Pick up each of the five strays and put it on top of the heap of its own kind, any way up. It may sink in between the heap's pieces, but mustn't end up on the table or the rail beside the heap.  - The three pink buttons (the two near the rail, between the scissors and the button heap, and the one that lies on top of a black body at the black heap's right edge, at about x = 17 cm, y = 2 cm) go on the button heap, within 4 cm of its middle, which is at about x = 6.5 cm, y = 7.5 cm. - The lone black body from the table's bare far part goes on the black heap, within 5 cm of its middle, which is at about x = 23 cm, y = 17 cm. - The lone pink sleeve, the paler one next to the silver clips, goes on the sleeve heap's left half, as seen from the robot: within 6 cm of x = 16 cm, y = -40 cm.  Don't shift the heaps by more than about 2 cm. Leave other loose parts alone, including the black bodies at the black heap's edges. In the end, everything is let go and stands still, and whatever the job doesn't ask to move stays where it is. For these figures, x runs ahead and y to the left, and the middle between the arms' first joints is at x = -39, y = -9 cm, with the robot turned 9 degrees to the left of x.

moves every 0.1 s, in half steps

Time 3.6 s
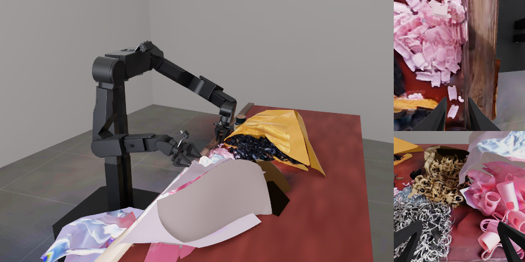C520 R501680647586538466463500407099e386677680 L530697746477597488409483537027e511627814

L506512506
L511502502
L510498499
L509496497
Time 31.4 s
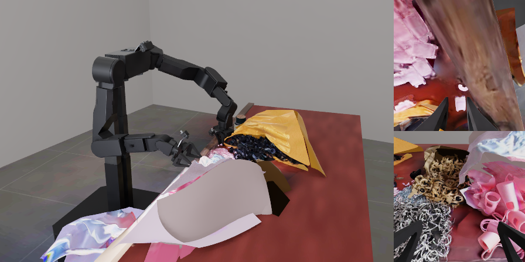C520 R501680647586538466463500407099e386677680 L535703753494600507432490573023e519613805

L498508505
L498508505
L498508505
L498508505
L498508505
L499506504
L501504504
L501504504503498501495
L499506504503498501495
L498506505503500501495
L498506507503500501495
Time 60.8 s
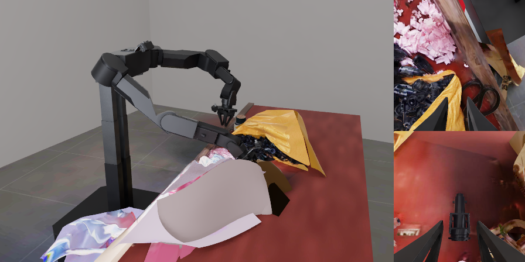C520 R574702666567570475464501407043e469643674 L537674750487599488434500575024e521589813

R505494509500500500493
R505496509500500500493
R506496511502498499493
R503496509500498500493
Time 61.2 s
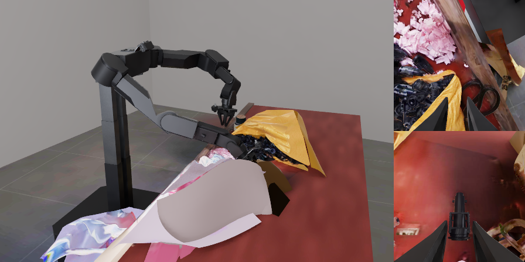C520 R573702666567570475465501407031e469643674 L537674750487599488434500575024e521589813

R505494509499500498493
R506494511501500497493
R504494511502498499493
R506494511500498500495
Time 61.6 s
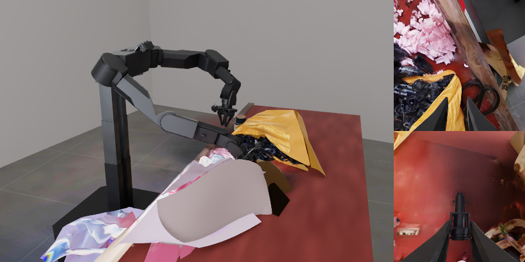C520 R573702666567570475465501407026e469643674 L537674750487599488434500575024e521589813

R507492508499500498495
R505466513500500500507
R505438520
R512408540499486490500
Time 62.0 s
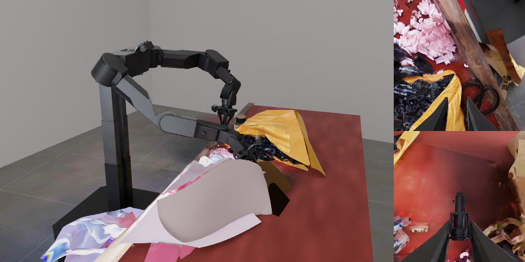C520 R573695669565572476465501406026e467645673 L537674750487599488434500575024e521589813

R506406553499476490500
R503426563498472488500
R503442569498470488500
R499462562499476492500
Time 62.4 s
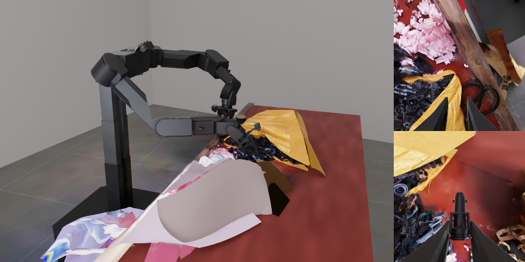C520 R574682681572568489483502401026e463648671 L537674750487599488434500575024e521589813

R498474560500476494500e495502491
R500482566499472496500e500496489
R502482559496476495500
R506480564500476494500
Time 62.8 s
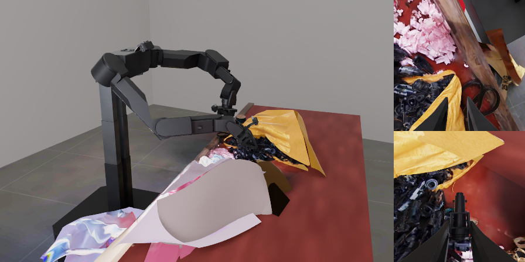C520 R573680692575566502501501400026e463648670 L537674750487599488434500575024e521589813

R508482576502472493500
R508484571500476494500
R509490573501476496500
R513492591502470495500
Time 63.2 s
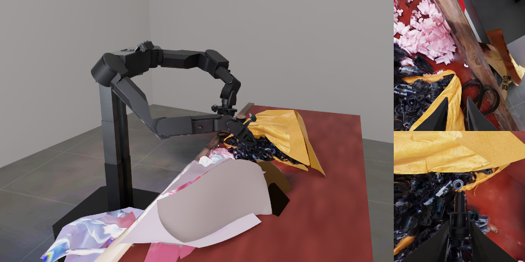C520 R574680704575564515520500402026e464648670 L537674750487599488434500575024e521589813

R516490586502474495500e531470516
R520502567501482497500e535466520
R523516551497484497500
R521526546500488500500
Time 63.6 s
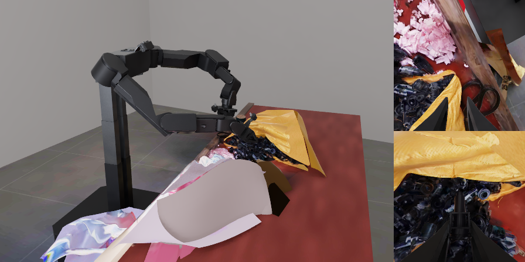C520 R576683715574561526533501406026e469643673 L537674750487599488434500575024e521589813

R515522541500490500500
R512516528
R509512518
R508510516
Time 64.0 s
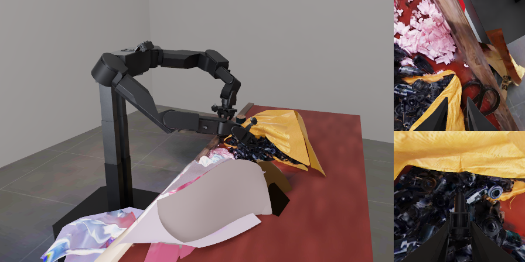C520 R577689717573562528535501406026e471641677 L537674750487599488434500575024e521589813

R507504521e517480513
R510500522
R510498517497496497500
R510500516
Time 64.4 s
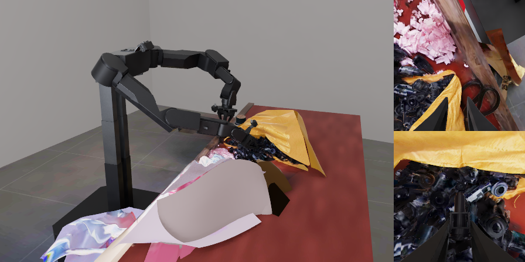C520 R578692718573562528535501406026e473639678 L537674750487599488434500575024e521589813

R507500519
R508492523
R507484521
R509482520499496498520
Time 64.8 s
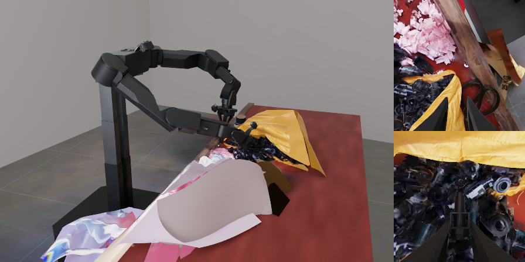C520 R577694718573562528535502406030e473639679 L537674750487599488434500575024e521589813

R509480520499496498520
R511480519499498498512
R509480520
R507482521
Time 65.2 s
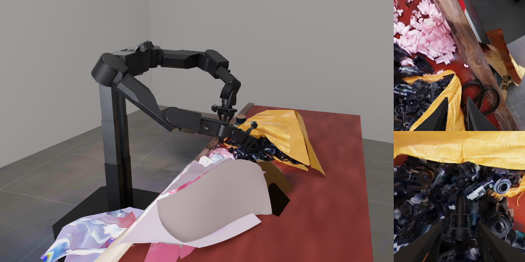C520 R578694718573562528535501406045e474638679 L537674750487599488434500575024e521589813

R507482521
R507484521
R507484521
R507484519
R507484514
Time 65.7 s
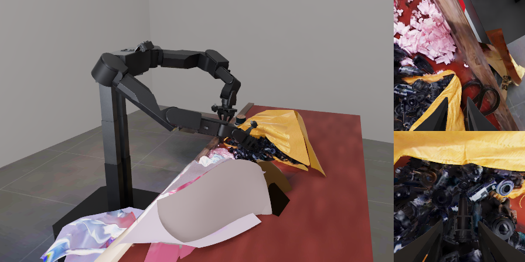C520 R578693719573562529536502407045e474638679 L537674750487599488434500575024e521589813

R507486513
R507486513
R507486513
R507486513
R507486513
R506488511
R505494507
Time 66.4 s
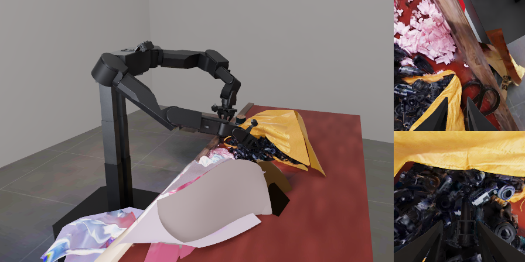C520 R578691721573562529536502407045e474638680 L537674750487599488434500575024e521589813

R501498502
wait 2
R499504496
R479476488
R457448481
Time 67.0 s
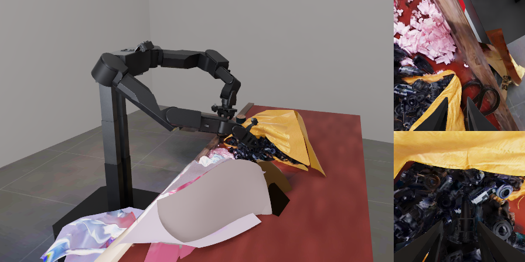C520 R577688720572564528536500407045e472639677 L537674750487599488434500575024e521589813

R434424475504496492500
R414432463504498494500
R417436464504498494500
R426440471504498494500
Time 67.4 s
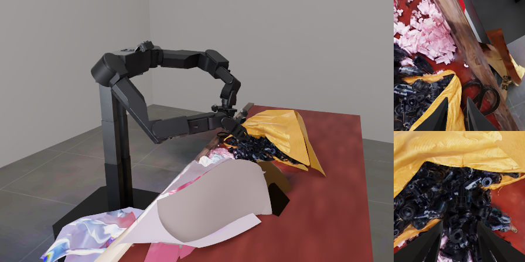C520 R562675713573563528536499407045e460649663 L537674750487599488434500575024e521589813

R457464486504498494500
R479492495
R490512495
R489516493
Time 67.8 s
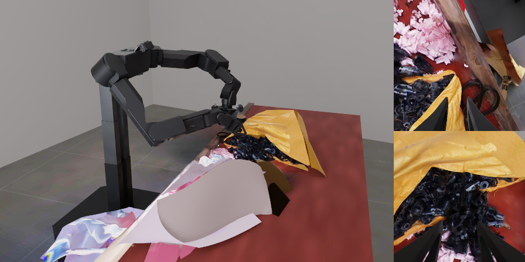C520 R559670713574560529537499407045e456651660 L537674750487599488434500575024e521589813

R490518491
R492516490
R494512489
R494512489
R494512489
R494512489
